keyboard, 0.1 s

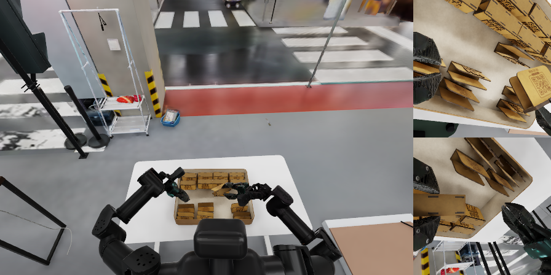R 94 1055 567, -75 58 33, -26 -71 65, 34. L -124 1105 544, 58 82 -3, 36 -28 -89, 14. Camera 1249, -1 72 69, 100 1 0

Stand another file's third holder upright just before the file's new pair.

R> f1 w2 k3 e2 l1 x13 L> a2 f4 i2 e2 j3
